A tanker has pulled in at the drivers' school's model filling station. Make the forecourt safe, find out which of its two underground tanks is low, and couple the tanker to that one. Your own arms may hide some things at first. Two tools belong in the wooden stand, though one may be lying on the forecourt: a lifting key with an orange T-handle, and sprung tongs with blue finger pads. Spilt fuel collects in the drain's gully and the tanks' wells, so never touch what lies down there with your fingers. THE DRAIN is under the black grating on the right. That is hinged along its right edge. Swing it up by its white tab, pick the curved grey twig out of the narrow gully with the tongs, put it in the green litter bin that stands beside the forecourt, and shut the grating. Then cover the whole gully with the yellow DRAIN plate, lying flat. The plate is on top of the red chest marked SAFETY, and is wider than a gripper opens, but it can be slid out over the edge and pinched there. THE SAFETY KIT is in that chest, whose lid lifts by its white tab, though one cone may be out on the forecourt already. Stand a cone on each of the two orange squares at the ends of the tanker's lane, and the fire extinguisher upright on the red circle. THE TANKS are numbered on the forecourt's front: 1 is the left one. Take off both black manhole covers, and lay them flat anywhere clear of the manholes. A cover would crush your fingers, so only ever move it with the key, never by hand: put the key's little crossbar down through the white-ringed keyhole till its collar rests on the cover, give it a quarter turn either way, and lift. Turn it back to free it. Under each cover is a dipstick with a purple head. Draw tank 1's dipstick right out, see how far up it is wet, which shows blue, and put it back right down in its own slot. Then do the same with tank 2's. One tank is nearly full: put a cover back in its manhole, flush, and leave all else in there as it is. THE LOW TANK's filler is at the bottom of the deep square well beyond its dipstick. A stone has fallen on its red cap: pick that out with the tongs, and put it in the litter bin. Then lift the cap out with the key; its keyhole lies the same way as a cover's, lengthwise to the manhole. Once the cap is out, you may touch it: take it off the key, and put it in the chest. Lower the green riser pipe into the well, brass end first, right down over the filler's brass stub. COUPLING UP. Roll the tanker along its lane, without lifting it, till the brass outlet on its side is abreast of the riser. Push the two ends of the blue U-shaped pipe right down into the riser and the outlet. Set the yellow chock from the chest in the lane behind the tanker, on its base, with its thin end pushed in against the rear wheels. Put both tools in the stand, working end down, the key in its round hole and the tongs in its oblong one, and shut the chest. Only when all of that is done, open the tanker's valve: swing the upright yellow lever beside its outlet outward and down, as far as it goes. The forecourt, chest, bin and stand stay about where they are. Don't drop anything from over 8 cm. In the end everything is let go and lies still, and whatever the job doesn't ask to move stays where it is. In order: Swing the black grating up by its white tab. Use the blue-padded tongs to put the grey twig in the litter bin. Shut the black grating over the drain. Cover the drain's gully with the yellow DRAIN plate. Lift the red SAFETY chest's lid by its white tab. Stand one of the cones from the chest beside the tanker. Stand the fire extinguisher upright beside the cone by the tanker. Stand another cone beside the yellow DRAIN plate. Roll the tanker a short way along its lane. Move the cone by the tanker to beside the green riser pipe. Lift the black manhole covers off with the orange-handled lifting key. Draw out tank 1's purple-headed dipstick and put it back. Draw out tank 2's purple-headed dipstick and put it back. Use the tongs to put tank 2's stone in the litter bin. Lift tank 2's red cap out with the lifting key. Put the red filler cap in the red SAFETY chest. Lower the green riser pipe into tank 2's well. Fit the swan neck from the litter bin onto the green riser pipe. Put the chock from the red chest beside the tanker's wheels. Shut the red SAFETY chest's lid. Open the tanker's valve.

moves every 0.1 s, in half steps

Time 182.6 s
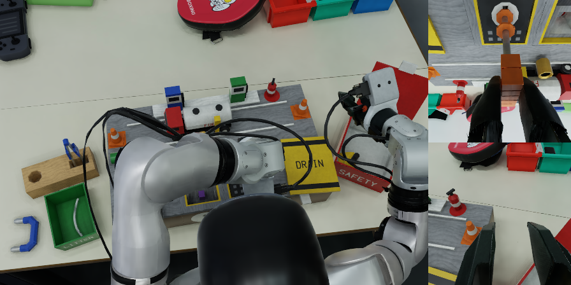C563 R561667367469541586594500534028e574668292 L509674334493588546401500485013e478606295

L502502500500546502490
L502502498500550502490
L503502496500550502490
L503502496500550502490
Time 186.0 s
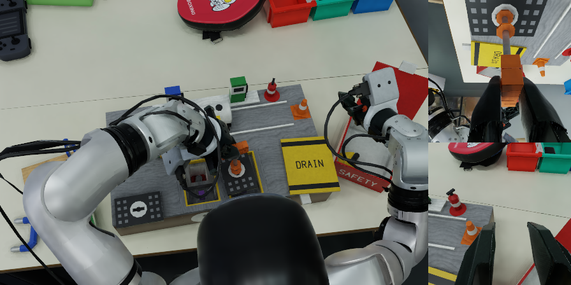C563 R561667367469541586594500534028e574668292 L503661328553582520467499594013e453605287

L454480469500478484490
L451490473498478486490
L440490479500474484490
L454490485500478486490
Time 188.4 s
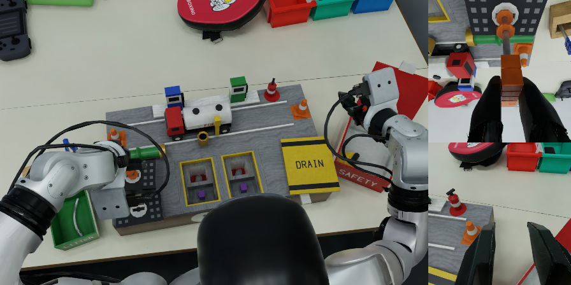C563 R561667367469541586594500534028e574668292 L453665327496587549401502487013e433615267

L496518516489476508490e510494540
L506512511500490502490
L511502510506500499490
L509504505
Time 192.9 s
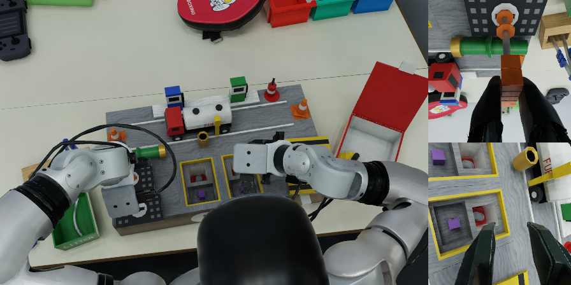C563 R510679336449575543500450587028e572649306 L453671329489588546402498480013e434615272

R470514487500464476500 L504502499
R471514488500464476500 L504502499
R473512490502464476500
R473514490501464478500
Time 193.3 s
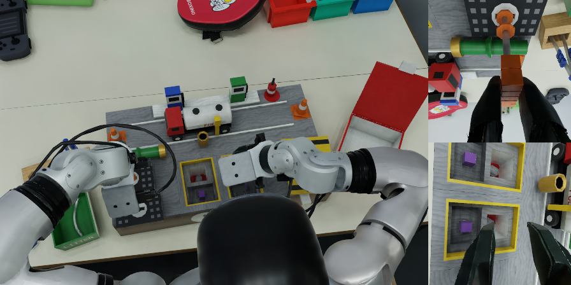C563 R506681333451582531476453585028e568644310 L453671329489588546402498480013e434615272

R475514492501464478500
R475512492503462480500
R475508494503462480500
R476506496503462480500
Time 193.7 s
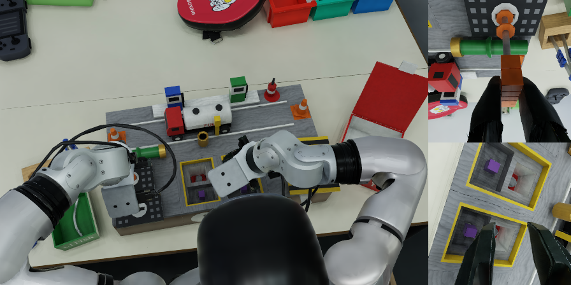C563 R501684329457588518448459575028e563639313 L453671329489588546402498480013e434615272

R478506497505462481500
R478506497505460481500
R478506497505460481500
R478506499505460481500 L504502499
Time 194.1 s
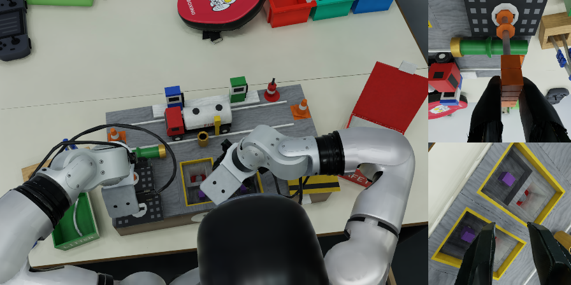C563 R498685327464593509429466562028e559637316 L453671329489588546402498480013e434615272

R480506501507460481500
R480504501507460481500
R480504501507460483500
R480504501507460483500 L504502499
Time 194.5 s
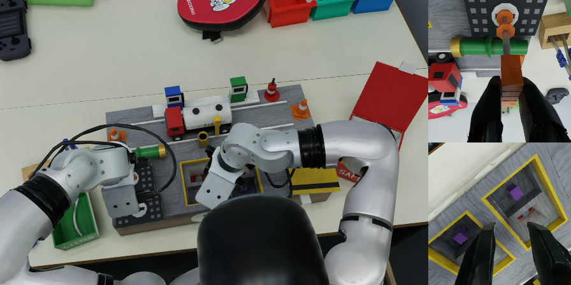C563 R495688325475597501411477539028e552635318 L453671329489588546402498480013e434615272

R480506501509460483500
R480506501509460483500
R482506501509460483500
R481506503509460483500 L504502499
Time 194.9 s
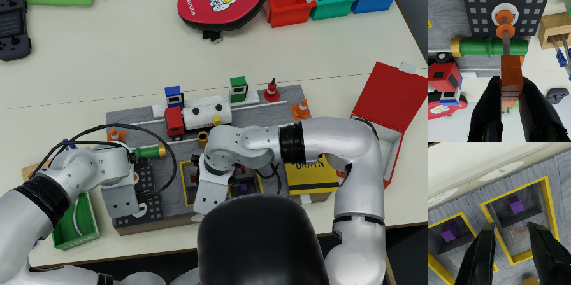C563 R492690323486599498402486515028e545635319 L453671329489588546402498480013e434616272

R483508506509464483500
R485508506508468485500 L504502499
R487504506508474489500
R491504509508476489500
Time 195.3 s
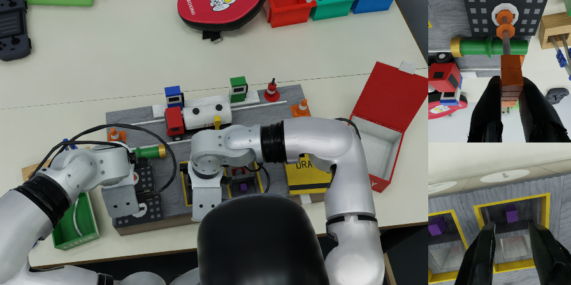C563 R490692322494600497400494495028e538636319 L453671329489588546402498480013e434616272

R491506509508474489500
R491508509508474489500
R493504509507484495500 L504502499
R494498511506494499500e488486498 L504502499
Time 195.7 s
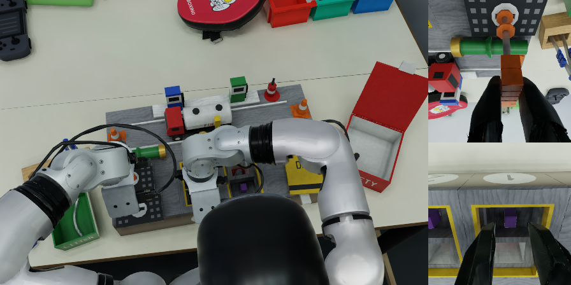C563 R490694322500600499402500482028e535636319 L453671329489588546402498480013e434616272

R494494511e494486499
R495494507 L504502499
R496496501
R496496501
R494496501
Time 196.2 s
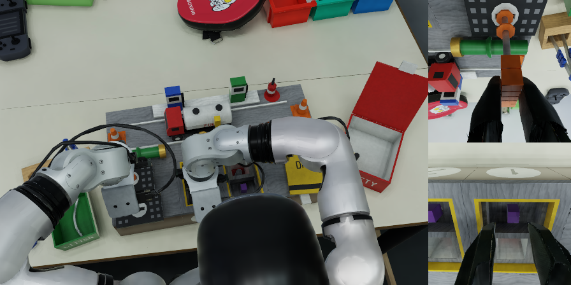C563 R490694323501600501402501481028e534635319 L453671329489588546402498480013e434616272

R496496501
R496496501 L504502499
R496498499
hold
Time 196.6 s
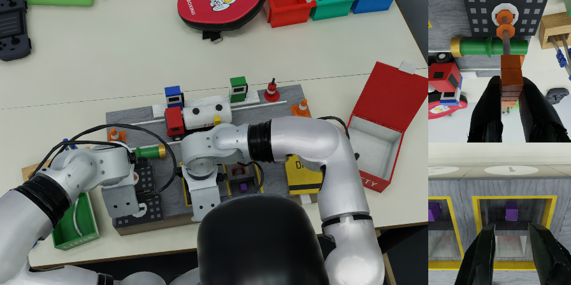C563 R489693323500600501402501482028e534635319 L453671329489588546402498480013e434616272

hold
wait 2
R498510498498500500494
R498520498498500502494
R500520498
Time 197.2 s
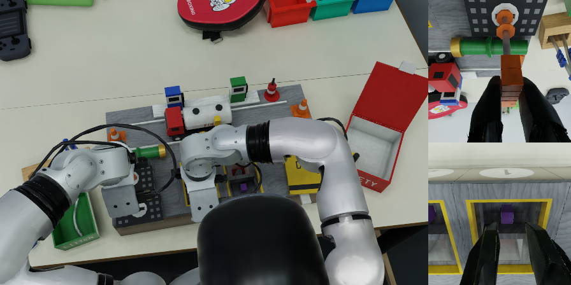C563 R488695323499600500402499482023e534636319 L453671329489588546402498480013e434616272

R506522501
R505522505
R505520505
R505520509
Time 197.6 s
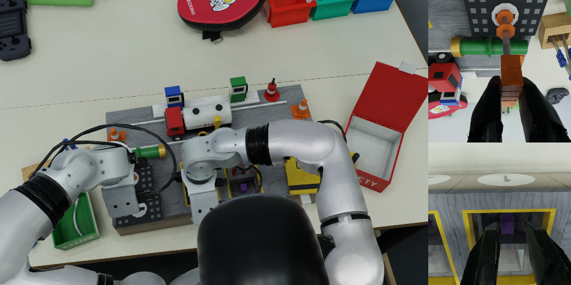C563 R488697322499600498402498482023e534637319 L453671329489588546402498480013e434616272

R505520509
R505522507
R505520507
R505516507
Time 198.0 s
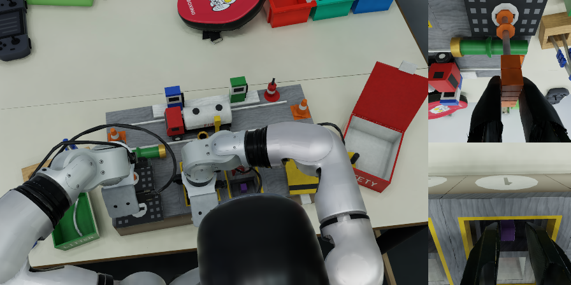C563 R488700322499600498402498482023e533638319 L453671329489588546402498480013e434616272

R505512507
R505508507
R505508507505498497482
R505506507505498497482
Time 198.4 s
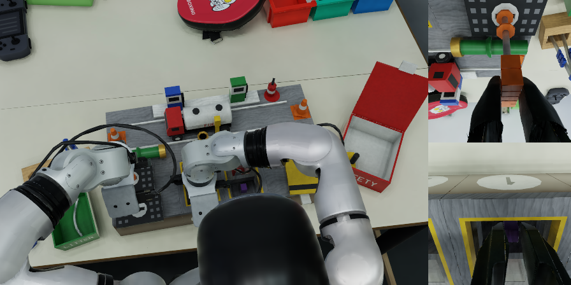C563 R489700322500600498402500482012e533639319 L453671329489588546402498480013e434616272

R503506507504498499492
R501506504504500501495
R501506504504500501495
R501506504502500500495
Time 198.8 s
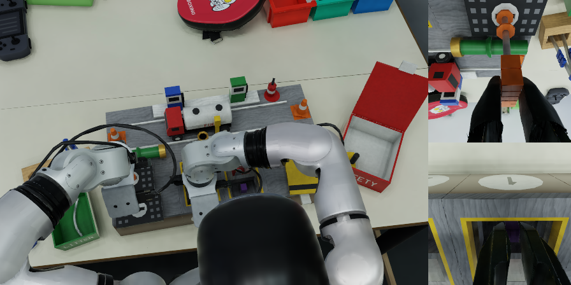C563 R489700322500600499402500482011e533639319 L453671329489588546402498480013e434616272

R501506504
R501506504
R501506504
R501506504
R501506504
R501506504
R501506504
R501506504
R501506504
R501506504
R501506504
R501506504
R501506504
R501486504
R501466504
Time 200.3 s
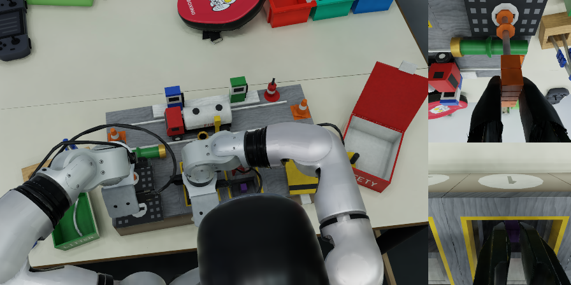C563 R489700322500600499402500481011e533638319 L453671329489588546402498480013e434616272

R502448502
R498438502
R498438502
R500438502
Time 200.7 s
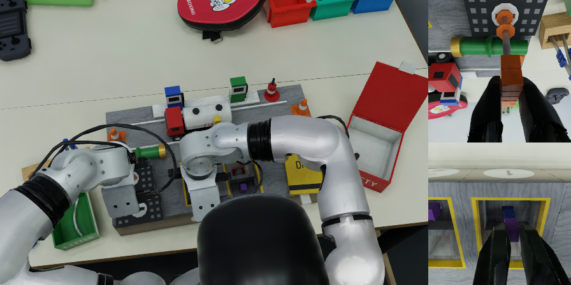C563 R489691322500600500402500480011e534634319 L453671329489588546402498480013e434616272

R500456502
R500476502e503478496
R501492494
R505496497
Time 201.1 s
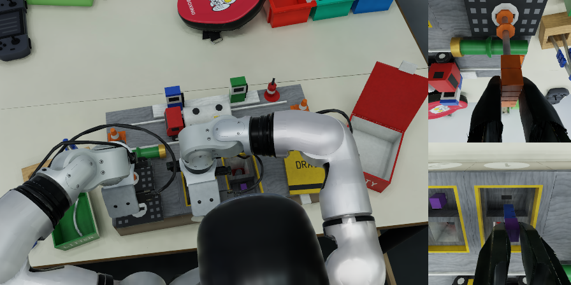C563 R489687323500600501402500482011e534630318 L453671329489588546402498480013e434616272

R505498497
R503498496
R503498496
hold
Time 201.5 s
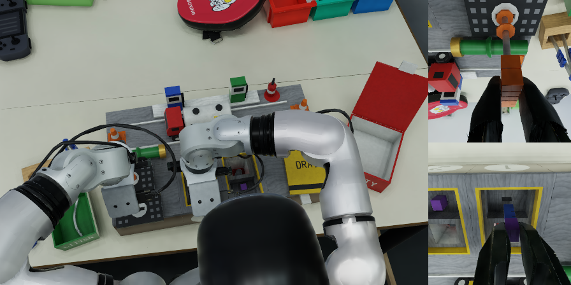C563 R489687323500600500402500482011e534630318 L453671329489588546402498480013e434616272

hold
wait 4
R500506500
R500510498
R500514498
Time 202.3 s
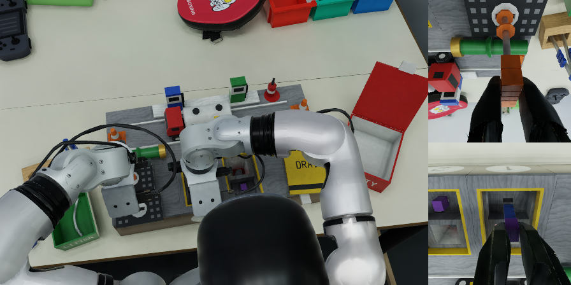C563 R489687323500600500402500482011e535630318 L453671329489588546402498480013e434616272

R501518496
R500514498
R500510500
R499506504
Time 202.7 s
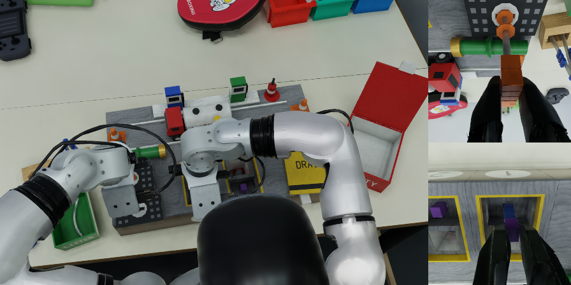C563 R489688322500600498402499482011e535631318 L453671329489588546402498480013e434616272

R499506504
R499506504
R499504504
R499504504
hold
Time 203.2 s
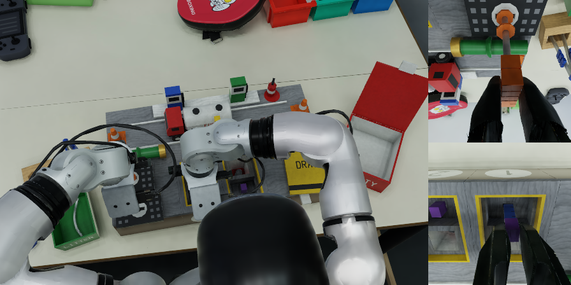C563 R489689322500600499402500482011e534631318 L453671329489588546402498480013e434616272

hold
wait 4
R500500502
R499500504
hold
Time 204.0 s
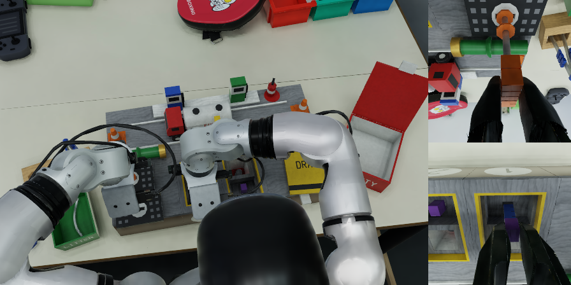C563 R489689323500600500402500482011e534631318 L453671329489588546402498480013e434616272

hold
R500504500
R500508500
R500512500
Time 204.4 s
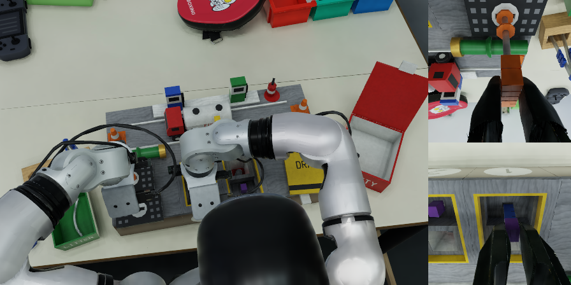C563 R489690322500600500402500482011e534632319 L453671329489588546402498480013e434616272

R500512500
R500508500
R500504502
hold
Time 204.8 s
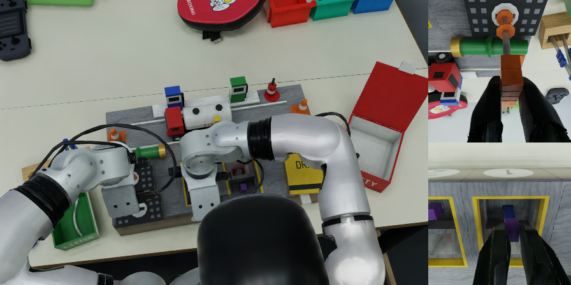C563 R489691322500600500402500482011e534632319 L453671329489588546402498480013e434616272

hold
hold
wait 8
R500512500
R500524500
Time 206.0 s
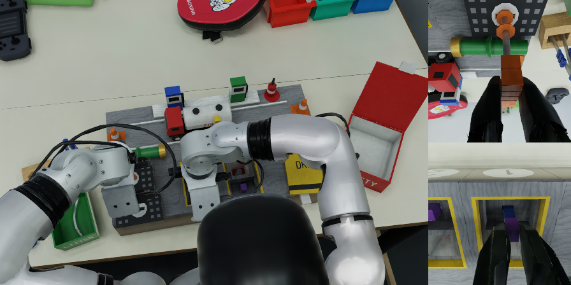C563 R489692322500600499402500482011e534633319 L453671329489588546402498480013e434616272

R502530500
R500526500
R500522500
R500514500
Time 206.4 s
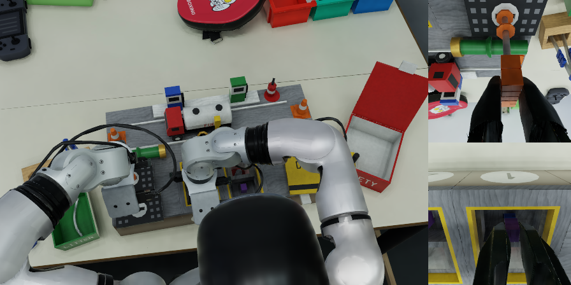C563 R489697322500600499402500482011e533636319 L453671329489588546402498480013e434616272

R500512500
R500514500
R500516500
R500516500
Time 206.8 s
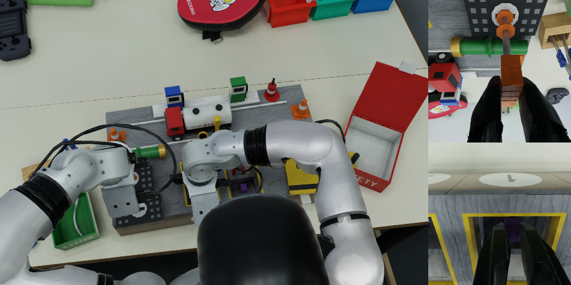C563 R489699322500600499402500482011e533637319 L453671329489588546402498480013e434616272

R500510500
R500506500
hold
hold
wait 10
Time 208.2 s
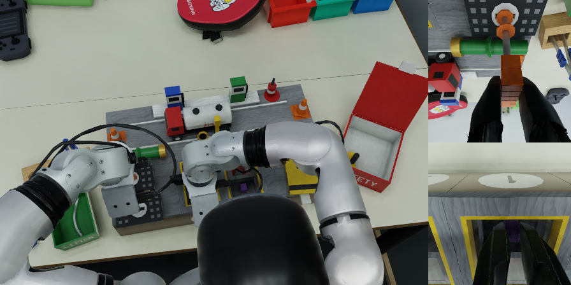C563 R489700322500600499402500481011e533638319 L453671329489588546402498480013e434616272

R502502500500500500514
R500502500500500500510
R500502498500500500506
hold
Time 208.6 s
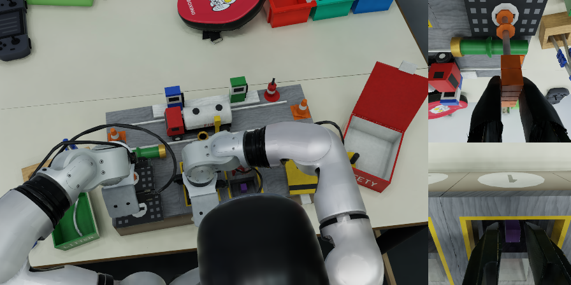C563 R489700323500600500402500482021e533638319 L453671329489588546402498480013e434616272

hold
hold
R502482500
R500466500
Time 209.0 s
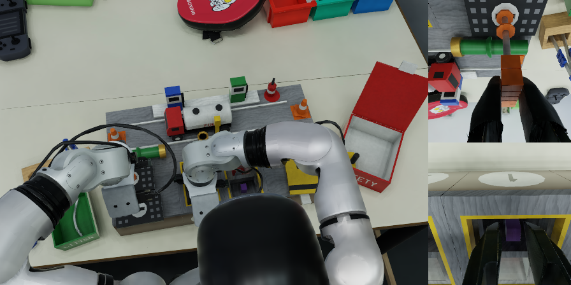C563 R489699323500600501402500482021e533637319 L453671329489588546402498480013e434616272

R498450498
R497446492
R503454492
R509460493
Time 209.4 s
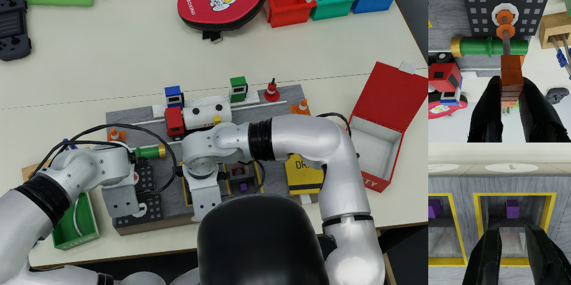C563 R490692324500600502402500481021e535633319 L453671329489588546402498480013e434616272

R519470495
R527474498
R529482498
R527486498
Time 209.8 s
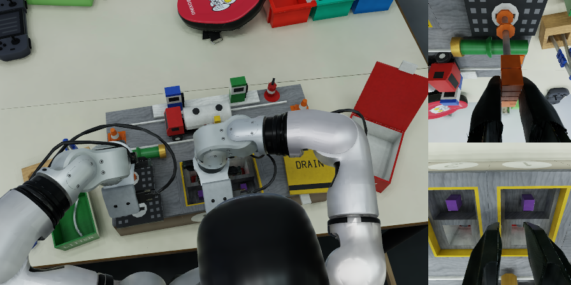C563 R495689325500600502402500482021e540630319 L453671329489588546402498480013e434616272

R527490498
R527494498e523482495
R529498498e523484495
R531500498
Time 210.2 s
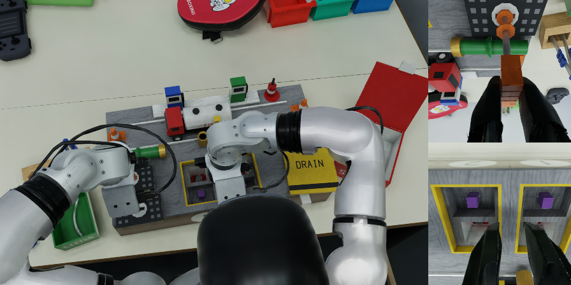C563 R500688326500600502402501482021e544628318 L453671329489588546402498480013e434616272

R529502498
R528504500
R528508500
R530508504
